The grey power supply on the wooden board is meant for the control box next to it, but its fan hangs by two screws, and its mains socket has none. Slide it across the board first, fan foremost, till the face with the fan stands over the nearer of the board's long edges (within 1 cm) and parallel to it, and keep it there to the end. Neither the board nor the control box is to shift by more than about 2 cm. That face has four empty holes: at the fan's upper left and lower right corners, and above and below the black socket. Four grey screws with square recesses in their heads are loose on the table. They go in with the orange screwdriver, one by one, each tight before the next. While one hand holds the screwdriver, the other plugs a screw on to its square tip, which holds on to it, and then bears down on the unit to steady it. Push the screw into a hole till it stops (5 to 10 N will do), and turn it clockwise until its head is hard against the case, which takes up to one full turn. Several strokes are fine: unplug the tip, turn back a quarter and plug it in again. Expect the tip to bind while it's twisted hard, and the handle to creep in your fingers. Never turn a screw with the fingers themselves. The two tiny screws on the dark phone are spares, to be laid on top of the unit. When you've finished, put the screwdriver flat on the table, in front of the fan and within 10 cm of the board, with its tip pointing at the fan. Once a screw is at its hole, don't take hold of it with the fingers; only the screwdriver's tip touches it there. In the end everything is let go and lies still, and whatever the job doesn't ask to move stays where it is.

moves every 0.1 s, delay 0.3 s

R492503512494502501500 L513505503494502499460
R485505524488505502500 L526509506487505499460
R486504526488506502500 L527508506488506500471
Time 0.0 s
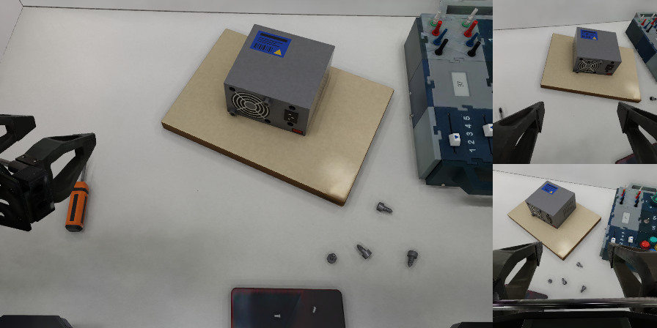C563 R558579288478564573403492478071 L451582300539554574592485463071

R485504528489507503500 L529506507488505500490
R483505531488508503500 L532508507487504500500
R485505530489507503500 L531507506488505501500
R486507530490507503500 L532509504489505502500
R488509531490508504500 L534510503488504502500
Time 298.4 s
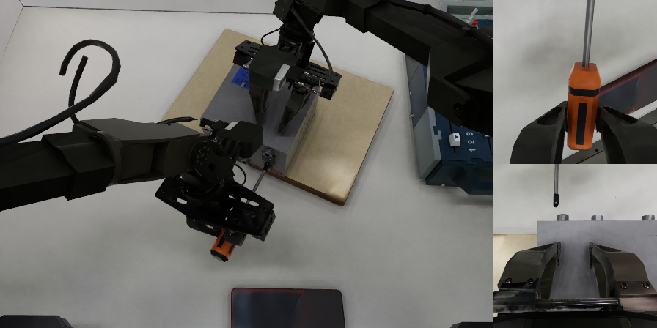C563 R505642339477589461589503454030 L490641295522596485586474457024

R500515493497499498500 L497503496488498481490
R500515493497499498500 L496503496488498481490
R500515493497499498500 L496503495488498481490
R500515493497499498500 L497503495488498481490
R500515493497499498500 L498504497491499488490
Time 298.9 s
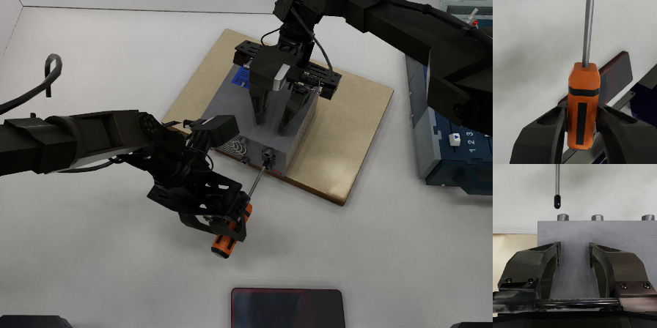C563 R505642339477589461589503454030 L489640297551582473573443463024

R500515493497499498500 L499503499494499495490
R500515493497499498500 L499502500497500499490
R500515493497499498500 L500501502
R500515493497499498500
R500515493497499498500 L499502500
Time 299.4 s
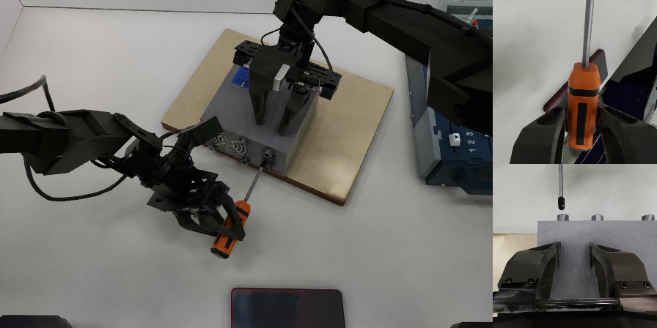C563 R505642339477589461589503454030 L488641297566567465561426472024

R500515493497499498500 L498501499
R500515493497499498500 L498501499
R500515493497499498500 L498501499
R500515493497499498500 L498501499
R500515493497499498500 L498501499
R500515493497499498500 L498501499
R500515493497499498500 L498501499
R500515493497499498500
R500515493497499498500
R500515493497499498500
R500515493497499498500
R500515493497499498500
R500515493497499498500
R500515493497499498500 L498499501
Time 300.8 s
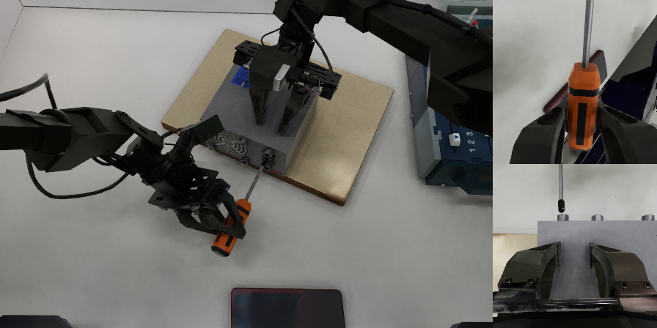C563 R505642339477589461589503454030 L488641298566566465560425472024

R500515493497499498500 L496498503499501500490
R500515493497499498500 L497498503
R500515493497499498500 L499499502
R501515493497499498500 L501499500
R500515493497499498500
R500515493497498498500 L502499500
R500515493497499498500
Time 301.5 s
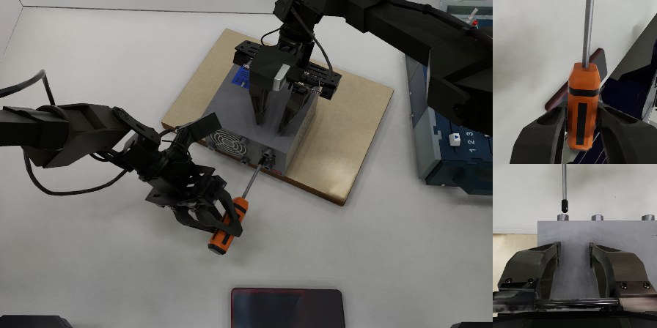C563 R505642339477589461589503454030 L487641298565566463560425473024

R500515493497499498500
R500515493497499498500
R500515493497498498500
R500515493497499498500
R500515493497499498500
R500515493497499498500
R500515493497499498500
R500515493497499498500
R500515493497499498500
R500515493497499498500
R500515493497499498500
R500515493497499498500
R500515493497499498500
R500515493497499498500
R501515493497499498500 L501499500
R500515493497499498500 L502498500501501499490
R500515493497498498500 L501498500
R500514494497499498500 L501498500
R500515493497499498500 L501499500
R500515493497499498500 L500500500
R500515493497499498500
R500515493497499498500
R500515493497499498500
R500515493497499498500
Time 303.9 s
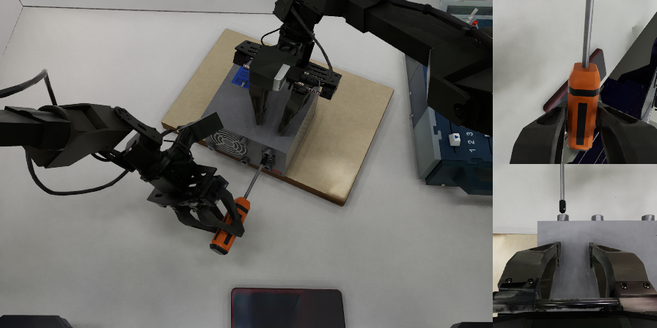C563 R505642339477589461589503454030 L488641298566566463560425472024

R500515493497499498500
R500515493497499498500
R500514494497499498500
R500515493497499498500
R500515493497499498500
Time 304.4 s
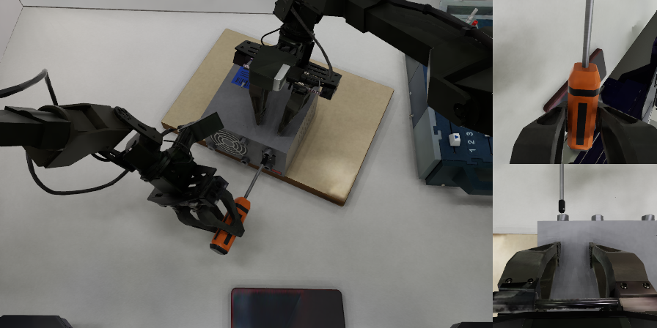C563 R505642339477589461589503454030 L488641298566566463559425471024

R500515493497499498500
R500515493497499498500
R500515493497499498500
R500515493497499498500
R500515493497498498500 L499500500499499501490
R500515493497499498500
R500515493497499498500 L500500501
R500515493497499498500 L501500501
R500515493497498498500 L501500503
R500514493497499498500 L502499505
R500515493497499498500 L502499506
R500515493497499498500 L503500506
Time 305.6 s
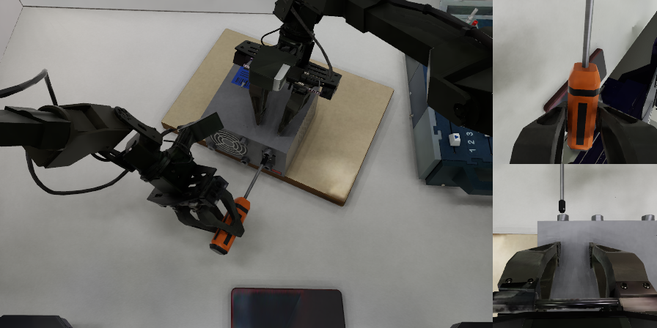C563 R505642339477589461589503454030 L488641298566566463560425472024

R501515493497499498500 L502501504
R501515493497499498500 L502501503
R500515493497498498500 L502501503
R500515493497499498500 L501501502
R500515493497498498500 L501500502
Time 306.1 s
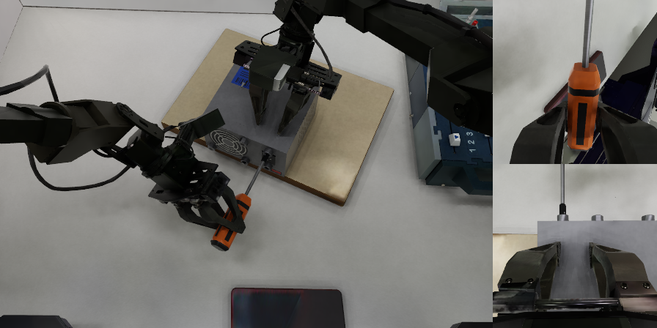C563 R505642339477589461589503454030 L488641300565566463560425472024

R500515493497498498500 L501500502
R500515493497498498500 L501500502
R500515493497499498500 L501500502
R500515493497499498500 L501500502
R500515494497499498500 L501501502
R500514493497499498500 L501501502
R501515493497499498500
R500515493497498498500
R500515493497498498500
R500515493497499498500 L501500503
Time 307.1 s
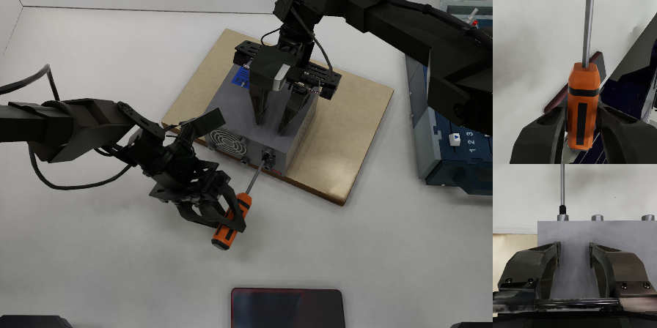C563 R505642339477589461589503454030 L488641300565566463560425472024

R500515493497499498500 L502501503
R500515494497499498500 L502500504
R500514494497499498500 L502500503
R500515493497498498500 L500501503503500507490
R500515493497498498500 L500501502507500515490
R500515493497499498500 L499500501510500520490
R500515493497499498500 L499500502512500521490
